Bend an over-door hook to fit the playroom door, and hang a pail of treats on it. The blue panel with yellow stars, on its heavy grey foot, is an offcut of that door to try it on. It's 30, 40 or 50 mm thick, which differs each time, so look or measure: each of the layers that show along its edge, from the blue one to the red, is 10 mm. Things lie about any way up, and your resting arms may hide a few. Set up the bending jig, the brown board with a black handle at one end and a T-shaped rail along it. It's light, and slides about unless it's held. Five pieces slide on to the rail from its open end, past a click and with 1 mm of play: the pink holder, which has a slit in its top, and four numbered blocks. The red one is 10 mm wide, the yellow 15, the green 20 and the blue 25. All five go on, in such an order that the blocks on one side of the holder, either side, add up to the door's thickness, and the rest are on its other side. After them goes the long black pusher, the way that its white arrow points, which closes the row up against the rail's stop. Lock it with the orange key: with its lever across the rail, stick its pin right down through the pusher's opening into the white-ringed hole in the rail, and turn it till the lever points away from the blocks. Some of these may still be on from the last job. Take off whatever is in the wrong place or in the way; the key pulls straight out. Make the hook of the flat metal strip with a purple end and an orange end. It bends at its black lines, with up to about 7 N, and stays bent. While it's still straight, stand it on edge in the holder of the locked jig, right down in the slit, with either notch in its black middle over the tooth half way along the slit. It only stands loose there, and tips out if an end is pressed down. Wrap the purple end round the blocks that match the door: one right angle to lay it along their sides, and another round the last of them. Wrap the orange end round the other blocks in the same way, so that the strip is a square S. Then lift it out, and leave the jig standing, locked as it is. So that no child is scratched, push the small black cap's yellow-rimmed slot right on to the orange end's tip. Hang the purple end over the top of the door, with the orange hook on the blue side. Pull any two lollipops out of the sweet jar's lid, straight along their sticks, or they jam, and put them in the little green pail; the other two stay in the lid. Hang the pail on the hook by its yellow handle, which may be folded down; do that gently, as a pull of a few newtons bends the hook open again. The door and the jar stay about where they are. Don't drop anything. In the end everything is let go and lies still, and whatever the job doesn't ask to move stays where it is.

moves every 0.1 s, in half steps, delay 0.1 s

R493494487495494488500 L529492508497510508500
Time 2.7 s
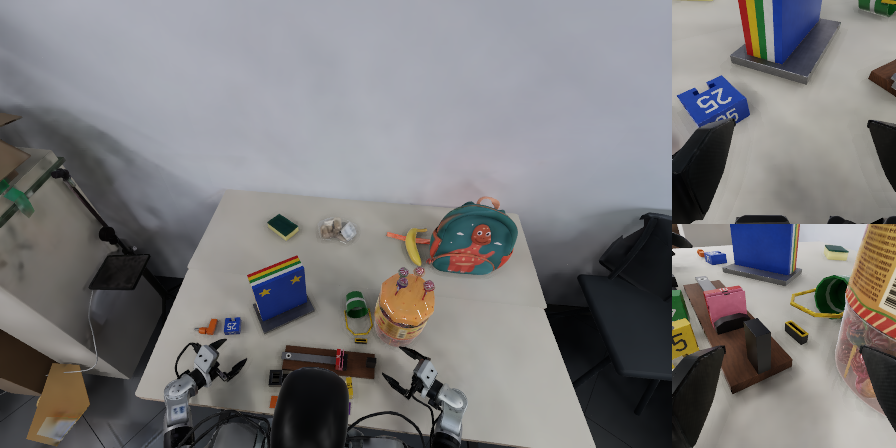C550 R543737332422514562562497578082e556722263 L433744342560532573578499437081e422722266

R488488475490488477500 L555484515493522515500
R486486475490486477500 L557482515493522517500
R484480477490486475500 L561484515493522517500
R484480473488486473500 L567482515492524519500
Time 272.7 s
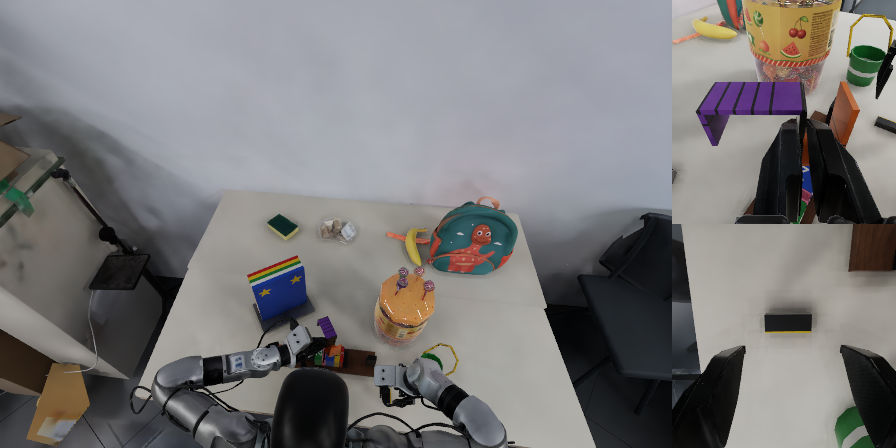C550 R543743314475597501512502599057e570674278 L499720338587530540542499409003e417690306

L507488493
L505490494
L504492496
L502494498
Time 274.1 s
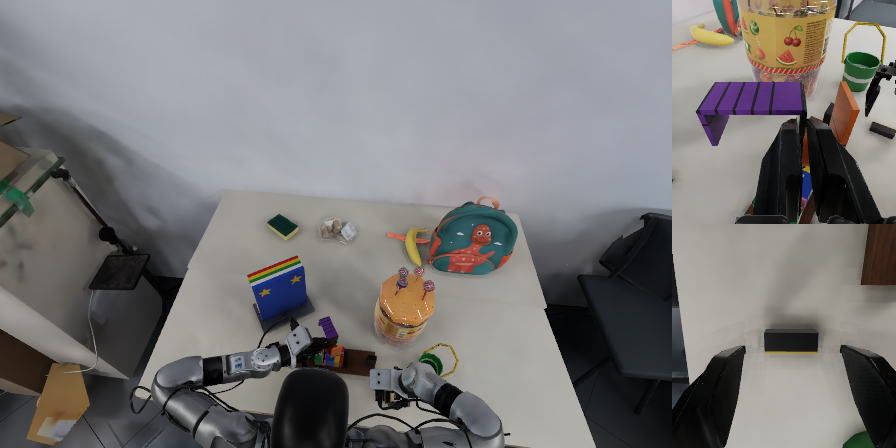C550 R540749314475597502511501599057e570677281 L500718338588528539541498409003e417690306

R500520498
R500520498
R500520498
R500518498498500498500
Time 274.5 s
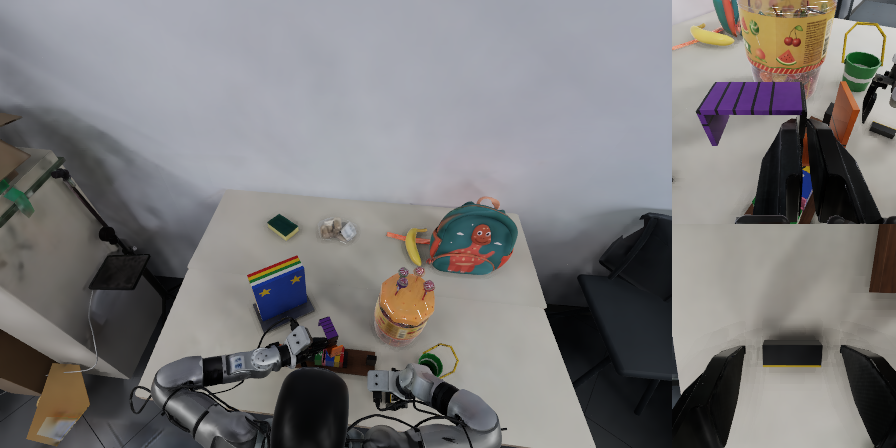C550 R540752314475597502510501599057e570678283 L500718338588528539541498409003e417690306

R504512498
R504506496
R506504496
R504504496
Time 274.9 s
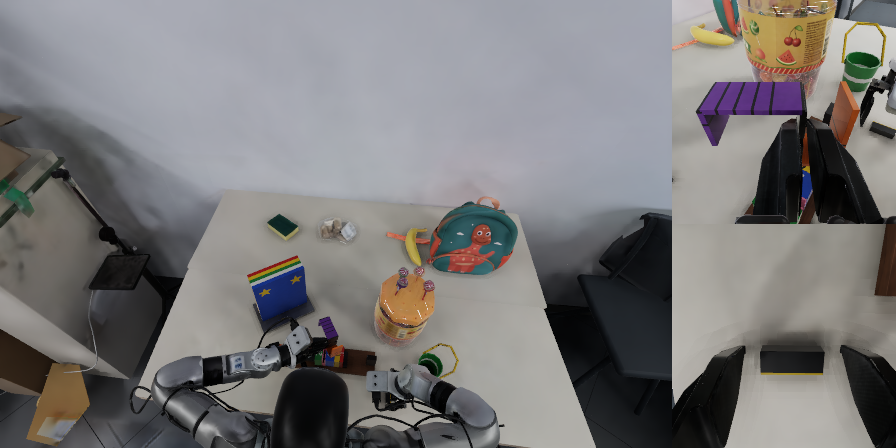C550 R539753314475597501510501599057e569679284 L500718338588528539541498409003e417690306

R506504498500500498460
R504504498500500498460
R502502498500500498460
R502502498500500500464
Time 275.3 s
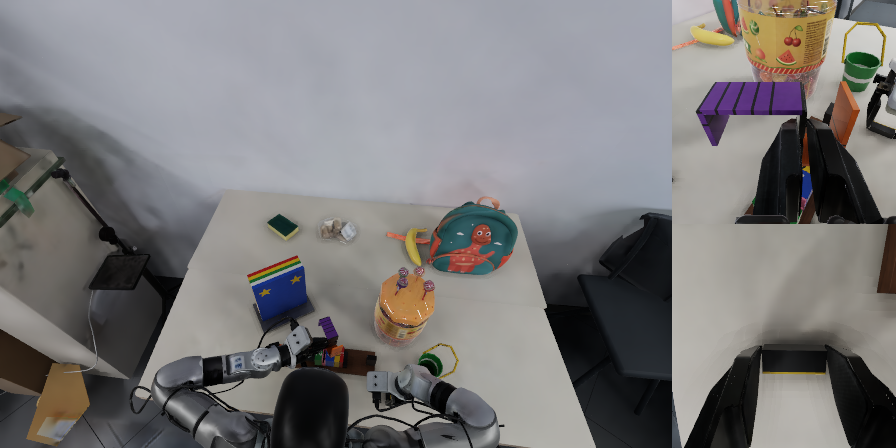C550 R540754314475597501510501599036e570679284 L500718338588528539541498409003e417690306

R504502498500502500464
R502502500500502500464
R502502498
hold
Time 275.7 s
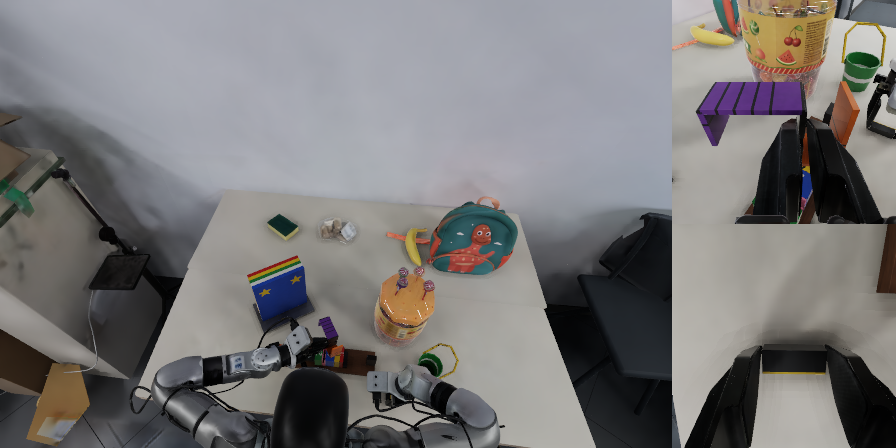C550 R540754314475597502510501599036e570678283 L500718338588528539541498409003e417690306

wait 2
R500472498
R498442500500502502490
R483432507509508515490
R463442513516512529490
R457452514519516537490
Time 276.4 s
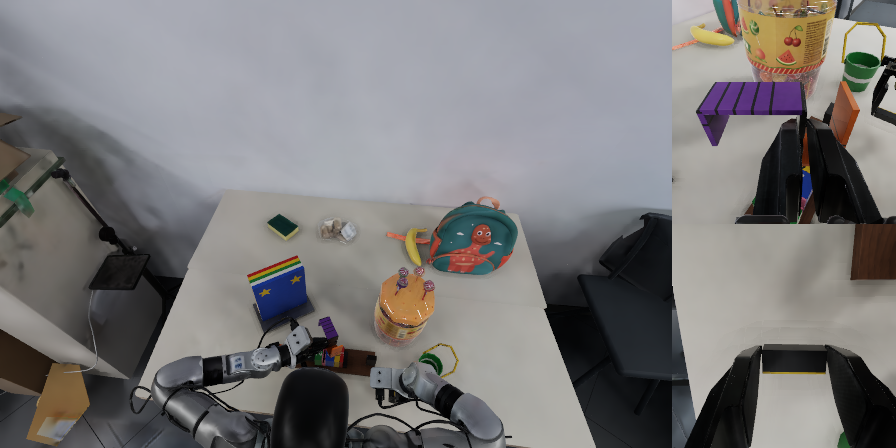C550 R540745315472596507517497599036e570675278 L500718338588528539541498409003e417690306

R455454518523518538490
R457456520523520538490
R455456520523520538490
R457456518521520538490
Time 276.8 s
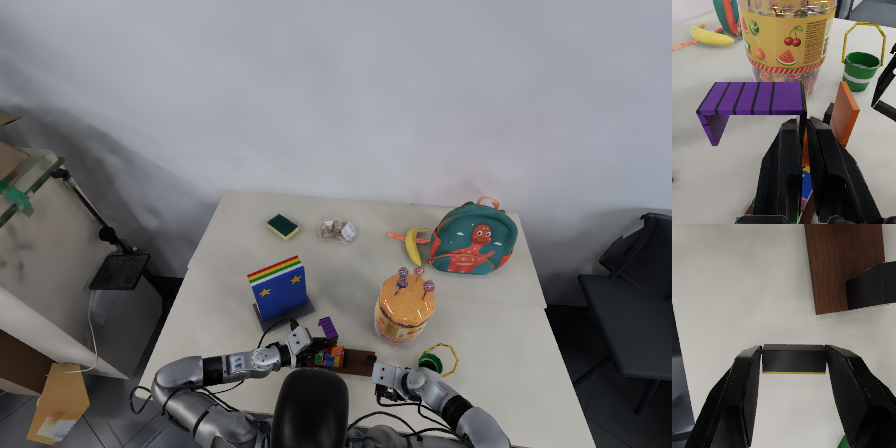C550 R536739318458588523529489595036e569672272 L500718338588528539541498409003e417690306

R457456518523518538490
R459456517523520538490
R459454517523520538490
R461454517523520538490
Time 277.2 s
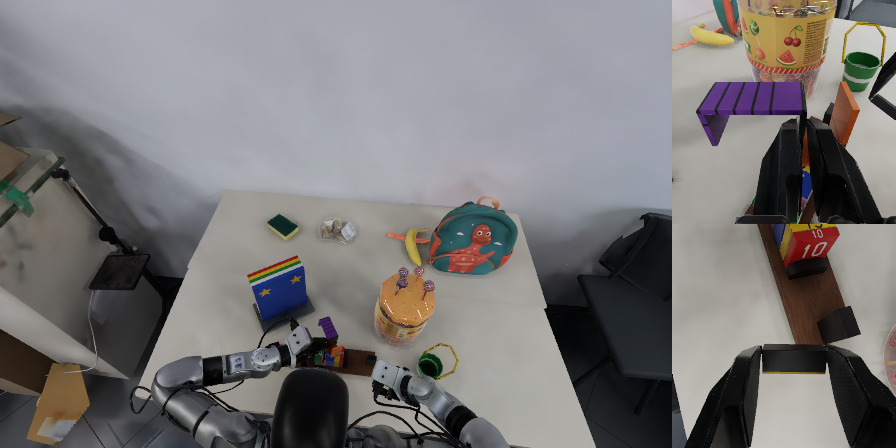C550 R530733321446574540543484589036e569671268 L500718338588528539541498409003e417690306

R461454517523520538490
R461454517523520540490
R463452517523522540490
R463452517523522538490
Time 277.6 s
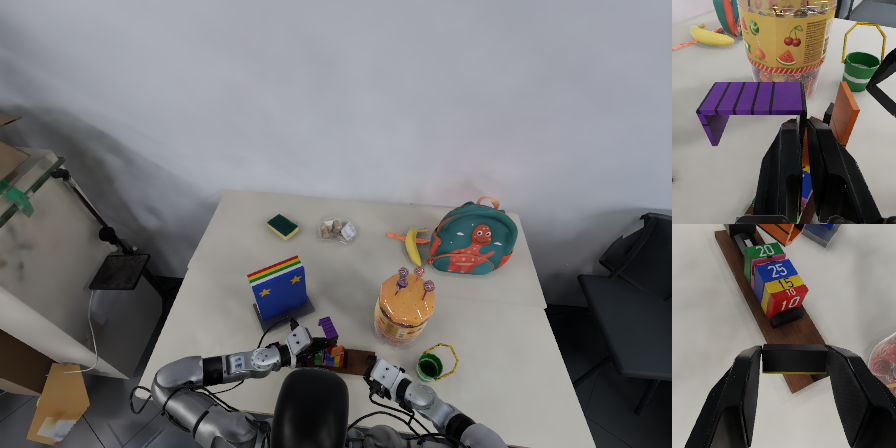C550 R525727324439556556557482580036e568671268 L500718338588528539541498409003e417690306

R463452515523520538490
R463452513523520538490
R465452513523520538490
R467450513523520538490
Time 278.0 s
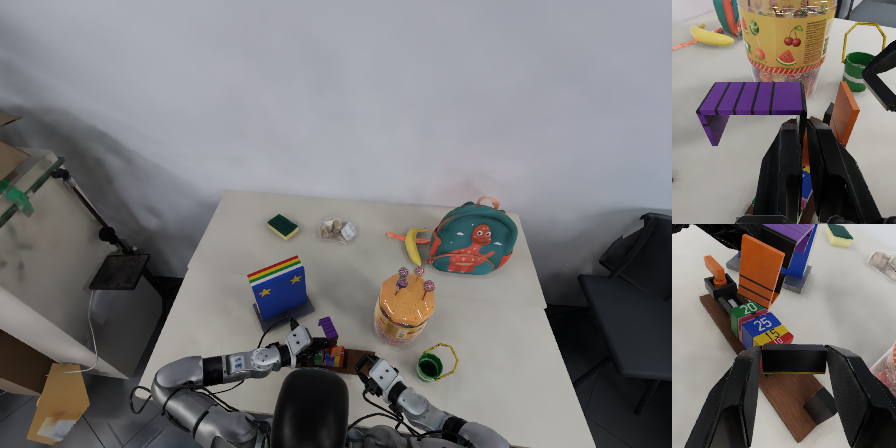C550 R519720327438534571571485569036e570674271 L500718338588528539541498409003e417690306

R467450513523520536490
R469450513523520536490
R469448513525520536490
R471448512525520538490
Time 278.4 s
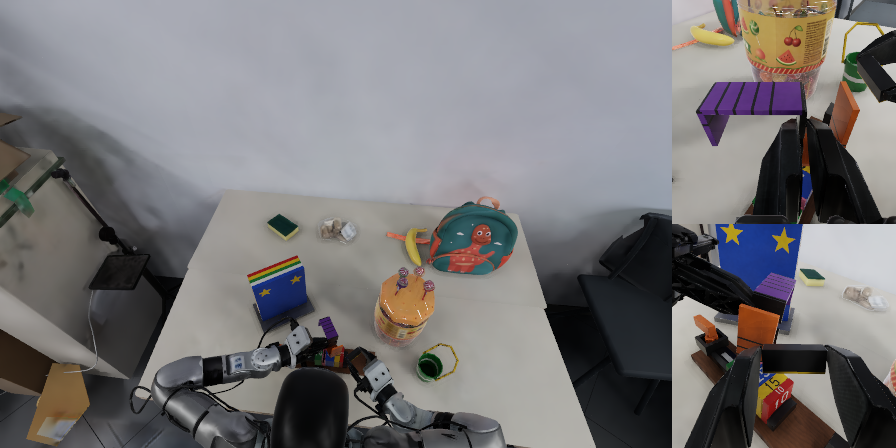C550 R514714330445510583583493556036e570682281 L500718338588528539541498409003e417690306

R471444512527520538490
R473446512525522536490e484572544
R475446514527522534490e477574540
R483464509520516524490
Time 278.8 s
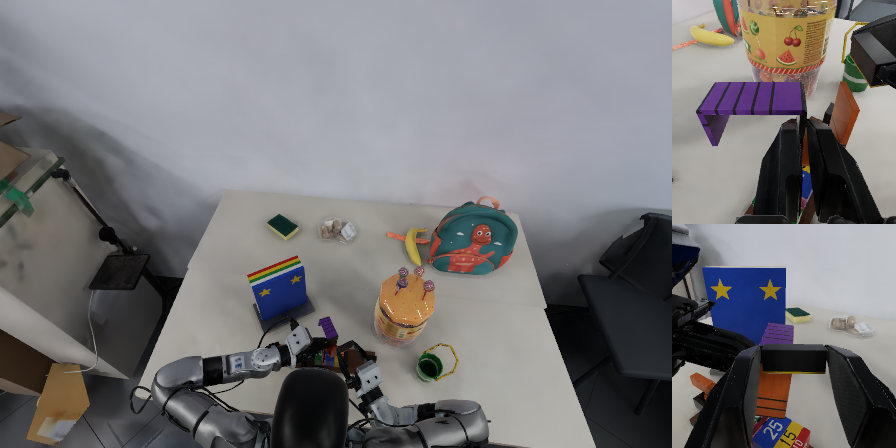C550 R508708333457489590590505544037e568693289 L500718338588528539541498409003e417690306

R488478505517508517490
R496500502509504507490
R492504501509502507490
R492504499507502509490
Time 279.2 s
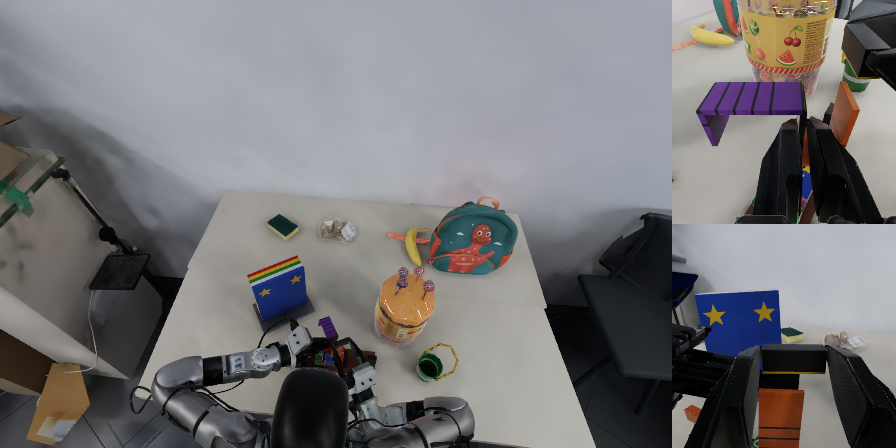C550 R507707334462481590591507540037e565700292 L500718338588528539541498409003e417690306

R494498499505500508490
R498492498504498506490
R498490498
R498490496
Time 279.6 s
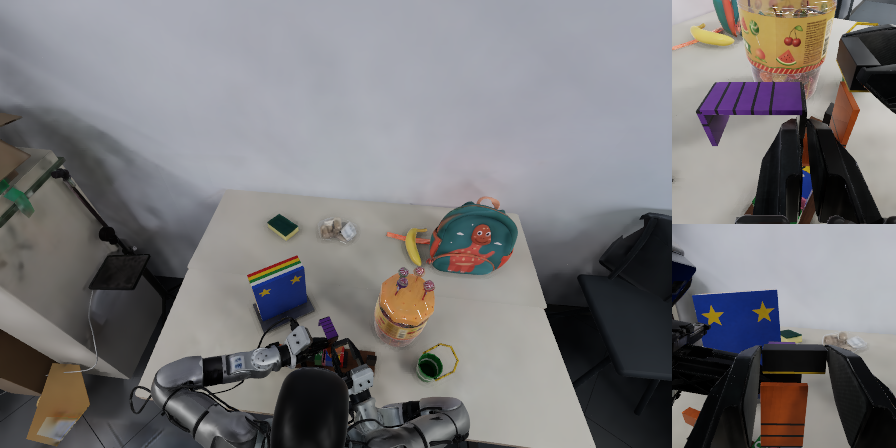C550 R506708334463479591592508539037e564703292 L500718338588528539541498409003e417690306

R498490496
R498490496
R498492498
R498494498
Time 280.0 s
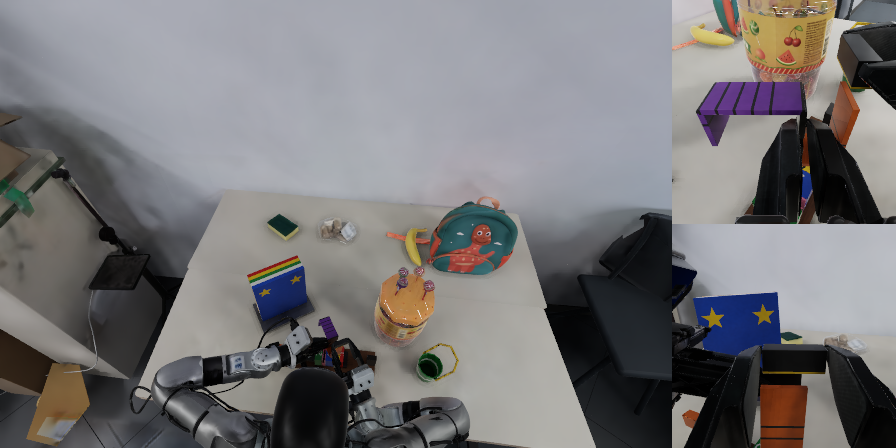C550 R506707334463478590592509539037e564703292 L500718338588528539541498409003e417690306

R498496498
hold
hold
hold
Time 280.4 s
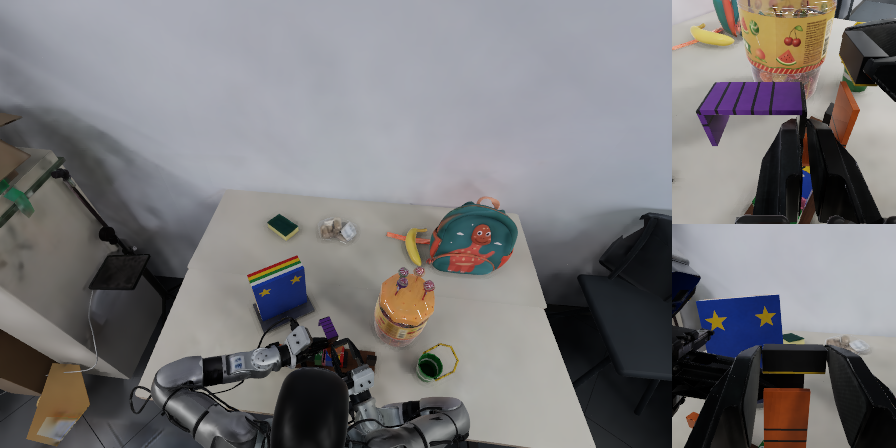C550 R506707333463477590591509540037e564703292 L500718338588528539541498409003e417690306

hold
R498506500
R496510498
R496512498
R496514500
R496516500498500500490
R498516500e499516488
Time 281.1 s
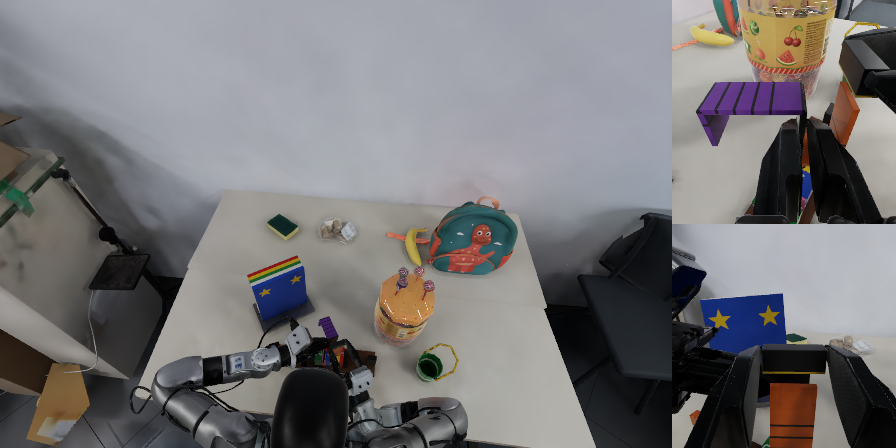C550 R505708333462476589591510541037e564704292 L500718338588528539541498409003e417690306

R500512500e501512486
hold
hold
hold
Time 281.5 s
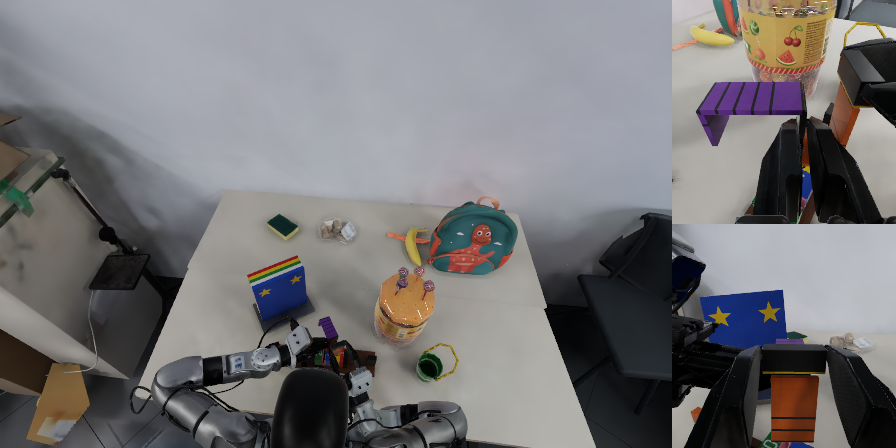C550 R505709333462477590591510541037e564706291 L500718338588528539541498409003e417690306

R500504502
hold
hold
hold
hold
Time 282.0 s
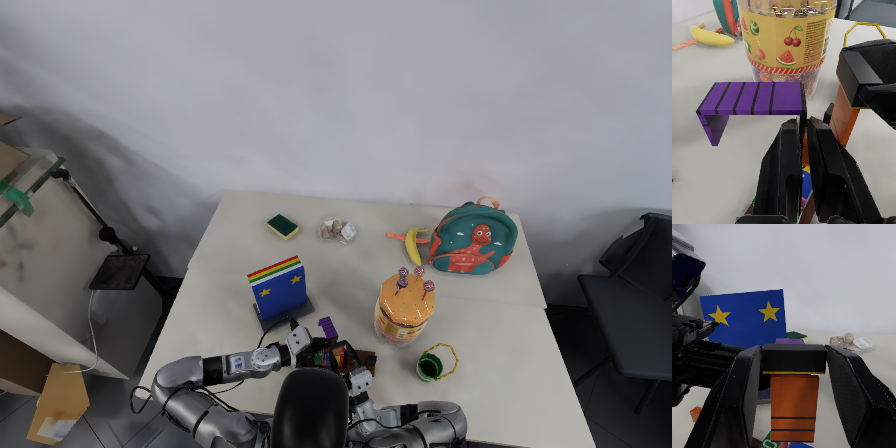C550 R505709333462477590591510541037e563706291 L500718338588528539541498409003e417690306

hold
hold
R500504500
R500508498
R500510498
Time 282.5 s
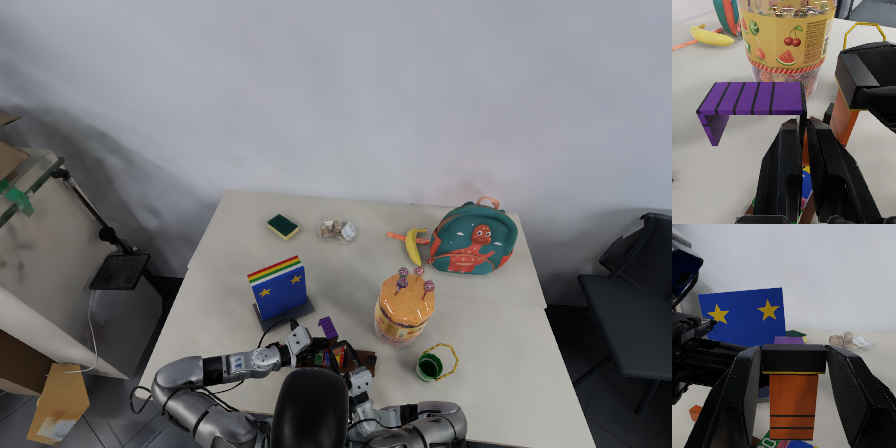C550 R505710333463478590591510540037e563706291 L500718338588528539541498409003e417690306

R500508498500500502490
R500510498
R498512498
R498510498
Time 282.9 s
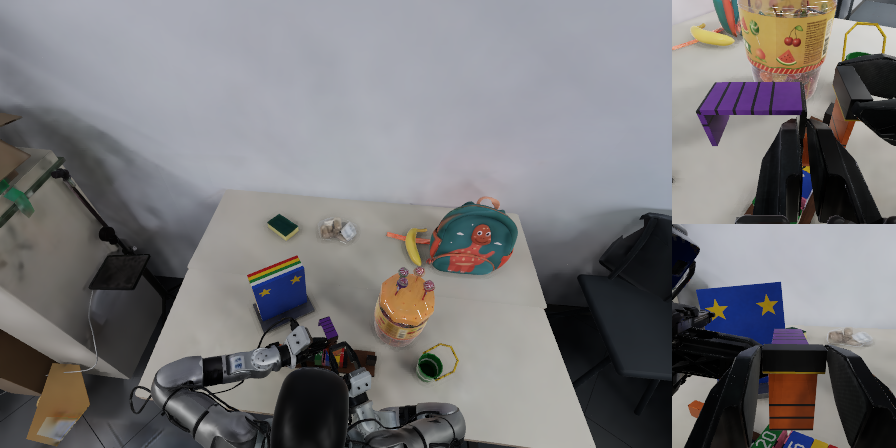C550 R505712333463478590591511540037e563708290 L499718338588528539541498409003e417690306

R498512498
R500516498e499514486
R498514498e499514486
R500508498
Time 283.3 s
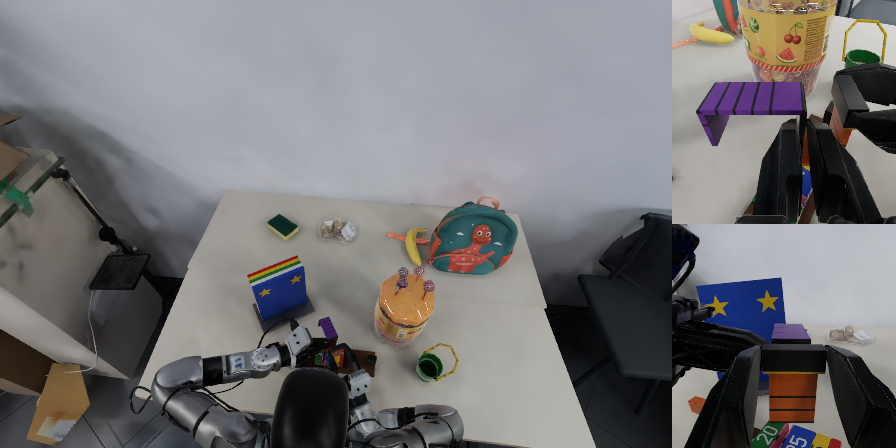C550 R505714333463478590591512540037e562709290 L499719337587529539541499409003e417690306

R500506500 L502496502
R500504498 L502496500
R500506498 L502496500
R500506498
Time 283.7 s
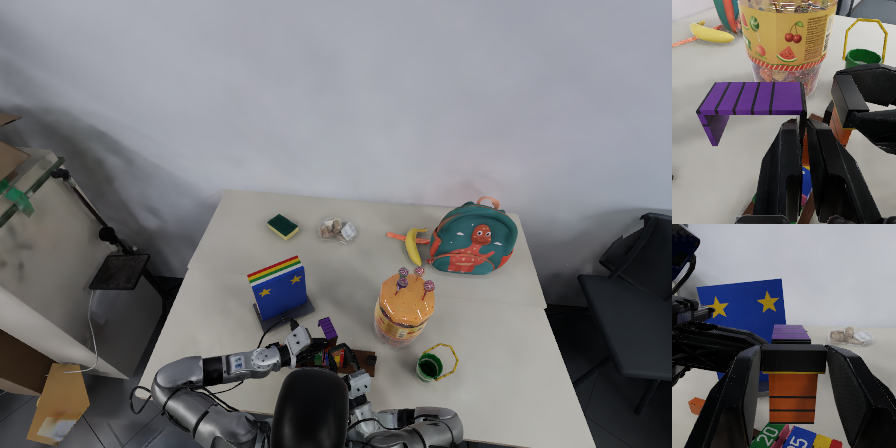C550 R505714333463477590591512540037e562710289 L499719337587529539541498409003e417690306

R500506498
R500506498
R500504498
R500504500
hold
R500502500500500498517
R500502500500500498517
R500502500500500500515
